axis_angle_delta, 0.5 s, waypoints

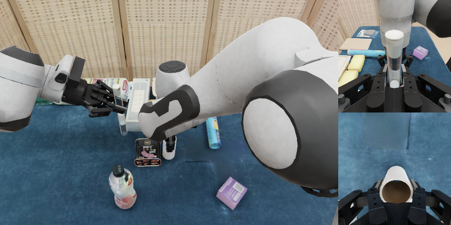R 498 25 86, 0 1 -100, -99 -14 0, 45. L 480 169 276, 13 -86 -49, -99 -15 0, 20. Camera -9 -3 799, 67 4 -74, 8 -100 2

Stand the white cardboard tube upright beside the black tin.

right position: 0.2 0.5 -0.5; rotation: -0.31 -0.94 -0.14 0.3; gripper: 0.5
left position: 0.0 0.0 0.0; gripper: 0.0
